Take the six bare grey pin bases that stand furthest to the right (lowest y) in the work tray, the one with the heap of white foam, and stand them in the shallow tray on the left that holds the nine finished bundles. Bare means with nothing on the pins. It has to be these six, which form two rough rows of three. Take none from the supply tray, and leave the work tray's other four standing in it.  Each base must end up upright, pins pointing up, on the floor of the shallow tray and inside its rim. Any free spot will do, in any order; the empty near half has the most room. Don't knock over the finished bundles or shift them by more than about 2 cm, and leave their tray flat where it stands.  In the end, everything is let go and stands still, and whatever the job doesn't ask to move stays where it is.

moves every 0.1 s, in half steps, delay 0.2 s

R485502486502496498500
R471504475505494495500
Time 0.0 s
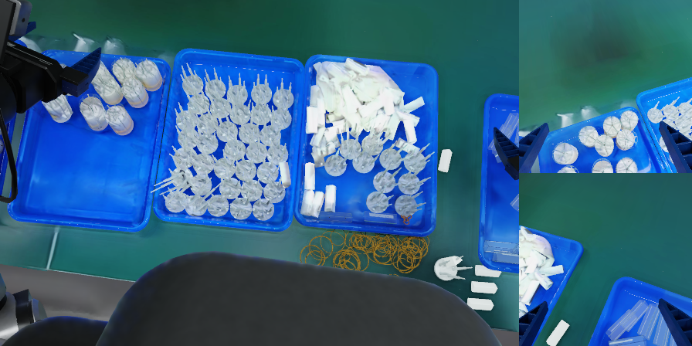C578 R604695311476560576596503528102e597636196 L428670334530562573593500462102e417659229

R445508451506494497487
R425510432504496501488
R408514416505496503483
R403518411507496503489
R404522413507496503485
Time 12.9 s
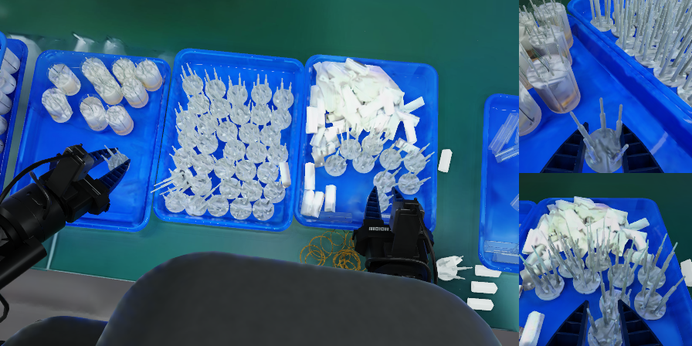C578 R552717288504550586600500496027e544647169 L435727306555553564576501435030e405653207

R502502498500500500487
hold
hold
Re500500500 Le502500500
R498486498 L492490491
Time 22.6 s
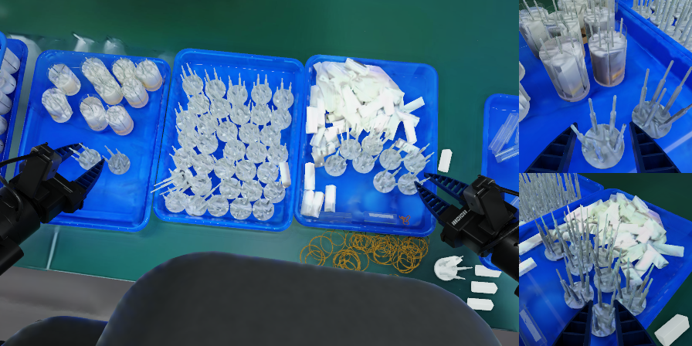C578 R568716292443550565575500566019e591641194 L421727307548552570582501443048e403652206

R508414488 L473420460
R496394489 L498402474498504502500
R482382489 L527394491498506502500
R430422506502492498500 L580426502502516502500e481476485
R386472524502490498500 L614468502500520502500e501504506
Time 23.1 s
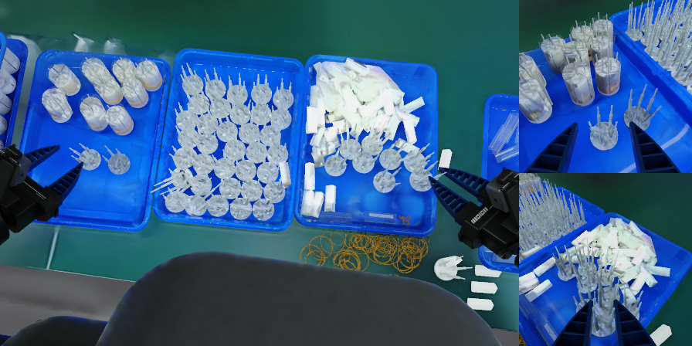C578 R568696290443550565576501565019e598632188 L418708301549553570582500442048e397643196

R363492532500488500500 L633484507500522500500
R362494534500488500500 L634482511502522500500
R362494534502488500500e496532572 L634482511502522498500
R360494535502488502500e466560561 L632482512502524500500
R360494537503490504500 L634482511500524500500
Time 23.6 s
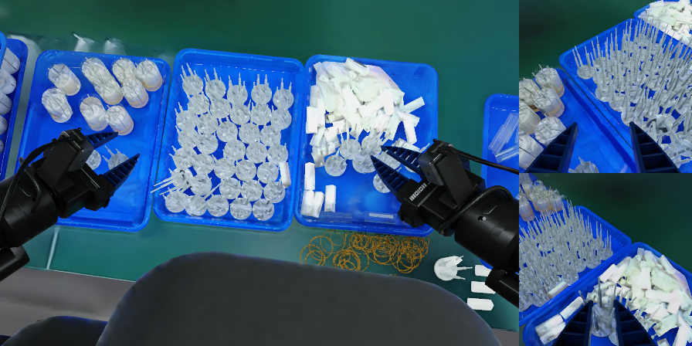C578 R540690297441552562572500569019e602629196 L447699303559553560571501429048e396644199

R361492539502490502500 L634482511502522498500
R376492534502492502500 L626482511502520498500e552544554
R392492531503494504500 L619484510500520500500
R423498522 L591486509502514500500
R442498516498496502500 L566488507502510498500
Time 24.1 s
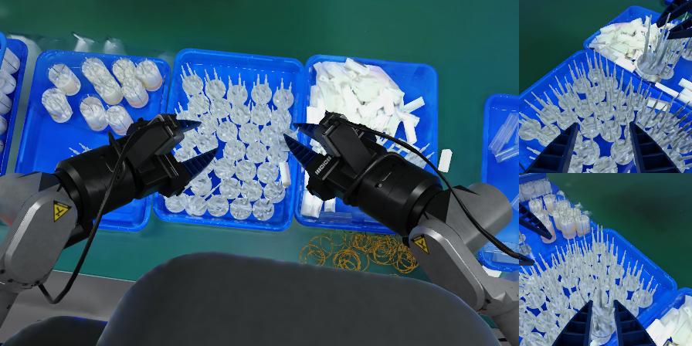C578 R508690306436551558567499575019e589645209 L480696306570553548556501417048e404653212

R471500507 L531498503
R490498504 L510498500
hold
hold
hold
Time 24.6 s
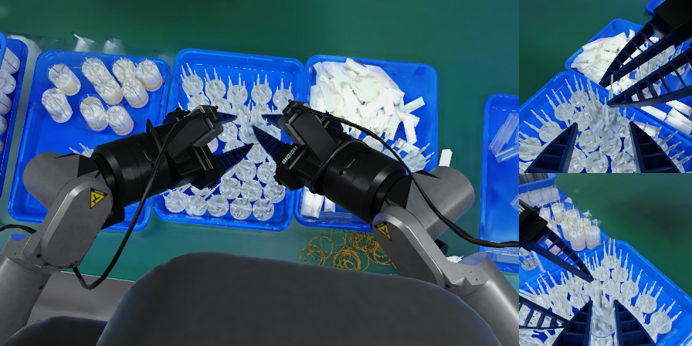C578 R498690309434550556565500576019e581650214 L491694307573552544551501414048e410657219

L516510507
L529522515
L536522518
L531520517
L525514514
L518510511
L511506506500500500465
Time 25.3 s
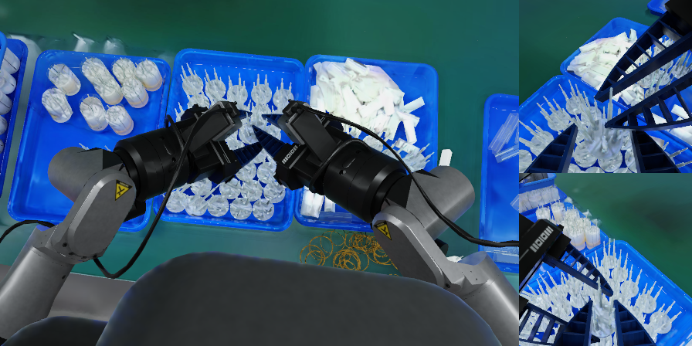C578 R498690309434550556565500576019e581650214 L497699310573553544551501414048e415659222

L507502503500500500465
L502500502500500500478e491496508
L502500502500502500486e489496508
L502498502502502500486
L502498500502500500486
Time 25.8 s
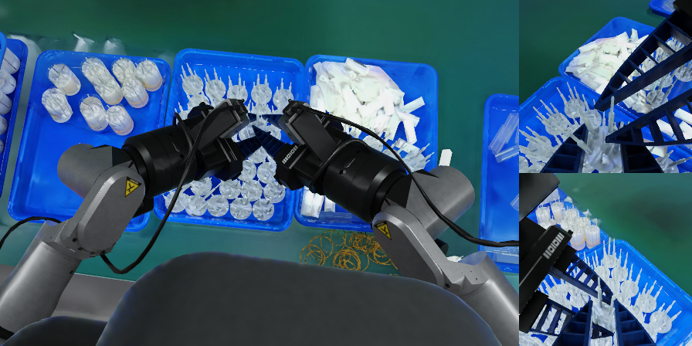C578 R498690309434551556565500576019e581650214 L499700311573553543551501414028e416659224

hold
hold
R500500498502500500514
R500498498502500500511
R518488485500500500506
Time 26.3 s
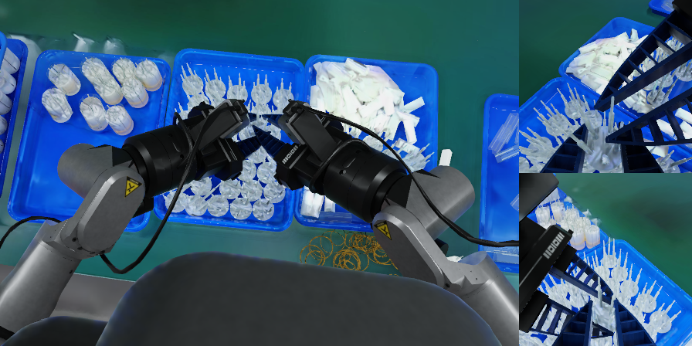C578 R498690309434550556565500576021e582650213 L499700312573553544551501414028e416659224

R536476471
R572484461500514498500 L482500501500498500490
R596496455500526498500 L465500500500494500490
R610520454500538498507 L439504500500490502490
R615536460500546500507 L426504497498488502490
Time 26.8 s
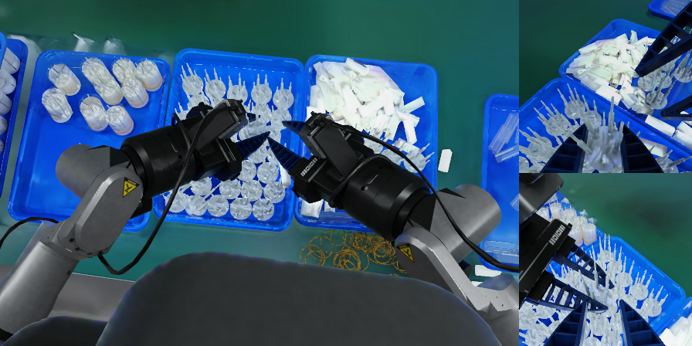C578 R508686303438550560569500572030e585647204 L497700311573552544551501414028e414659223

R614544458498550502508 L400504497500484502490
R614546458496550501505 L384502496500482500490
R611550460496548501506 L367506495498480502490
R605550463498546500500 L363504495500478502490
R591550466498538500505 L361504494500476502490
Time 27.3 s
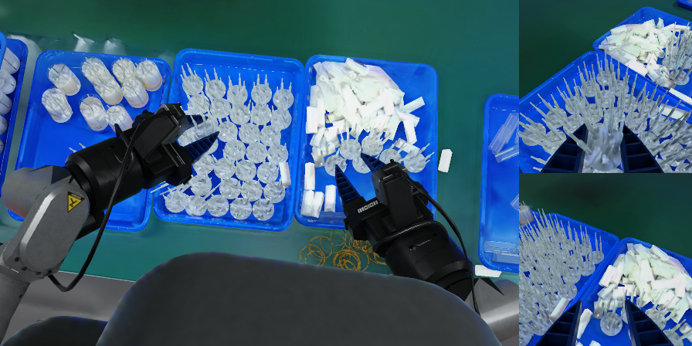C578 R536694293467550580592500539041e576643175 L474700311567552553562501422028e404653213

R576546471498532500500 L361506492498478502490
R555536480500522498500 L359506494498478502490
R538528485498516500500 L359506494498476502490
R521514492500508498500 L361504494498476502490
R510504496 L359504494498478502490
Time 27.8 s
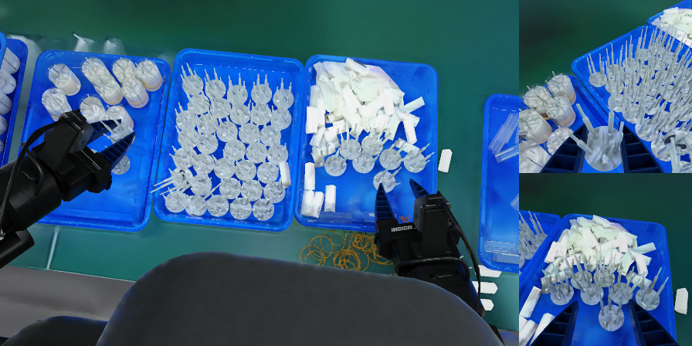C578 R554705287490550586599500512046e564642165 L440700310555552566576501436028e394644202

R506500497 L371532494500480502490
R504502497 L383558494500480500490e527528505
R504502499 L434578495498488498490
R504500499 L472584503
L496568503
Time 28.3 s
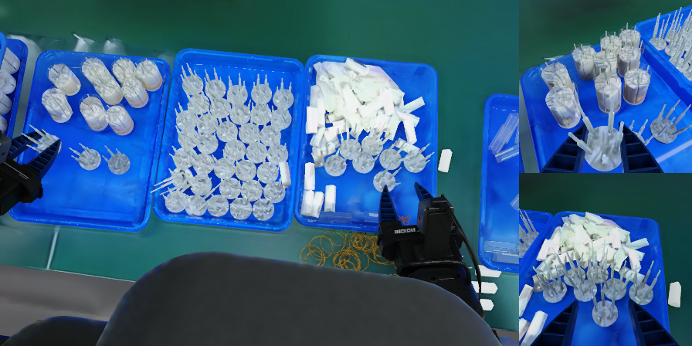C578 R556706287492550586600500509046e562642165 L409708308542553574586502450028e395643199

L498548502
L498522502
L500506502
hold
hold
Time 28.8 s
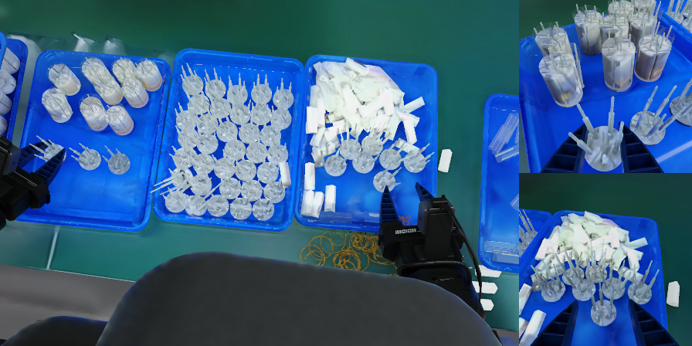C578 R556706286492550586600499509046e561642164 L407721308542553574587501451028e400650205

hold
R499508496500506500495 L500508500
R499516492500512500495 L500514500
R498528490498518502487 L500518500
R498534490498520502489 L498518500
R499536508500514502493 L498516500
R500534524500508502500 L500514502
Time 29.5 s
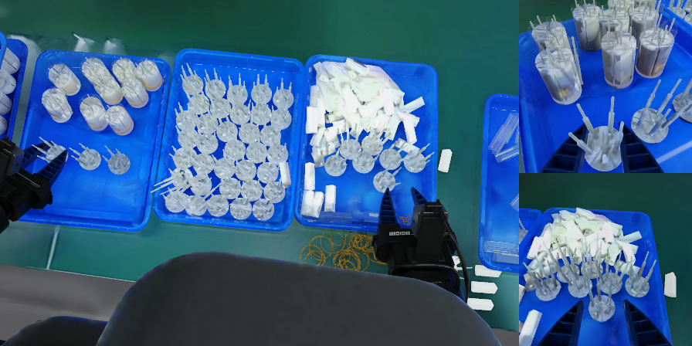C578 R556709285500550586600499500035e553644165 L407724308541553574587501450028e401651207

R501526530 L500512502
R499520529 L500510500
R502514522 L500506500500498500522
R501510518 L500504500500498500522
R499504508500500500482 L500502498500500500515
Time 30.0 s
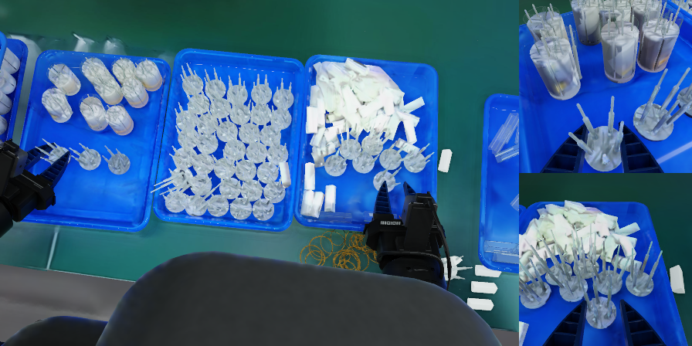C578 R556716290504550586600500495031e547648170 L407727309541553574587501451030e403652209

R498500502500500500482
R500500502500500500491
R500500500500500500495
R500500500500500500495
R500500500500500500495
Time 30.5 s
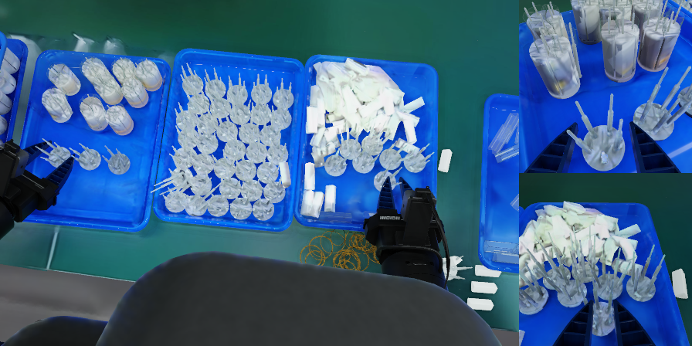C578 R556717292504550586600500495018e546649172 L407727309541553574587501451048e403652208

R498484498500500500505 L494488489
R495468497 L488474478
R495438495 L478444465
R497454496e493488483 L486456476e485478460
R497444496 L483448473
R493464495e500490486 L491464481e489480470
R484430499500496502500 L509440492500504502500
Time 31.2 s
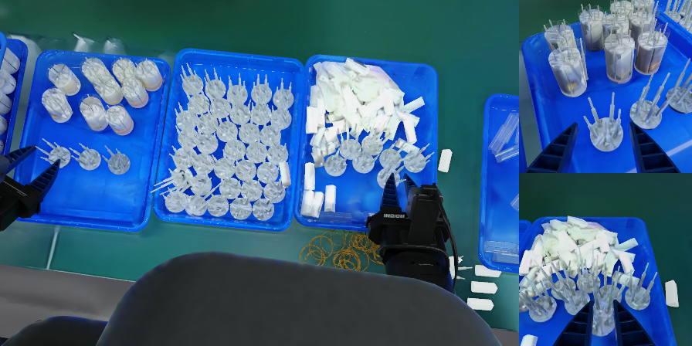C578 R556707291505550586600499495018e544647168 L404718303541552575587501451048e400647201

R472400493498492500500 L535406500500506500500
R440412515504476499500 L577426501500514502500
R407458528502460502500 L614468500498520502500
R395488537500452500500 L635488503500524500500
R395492541502450500500 L631488506502524500500
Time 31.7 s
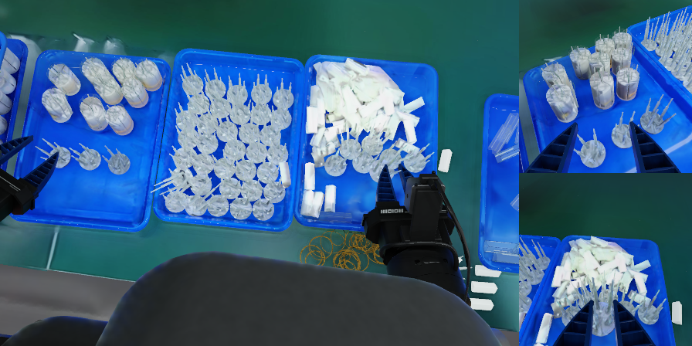C578 R543690292490551585599500511018e550646168 L417701303547553571583501444048e395640194

R395500539502450500500e598526584 L633488507500524500500
R399500538502450498500 L634486509500524500500
R399500538502452498500 L634484509502524500500
R399500540502452498500 L636484509502524500500
R410502534500458498500 L635484507502524498500
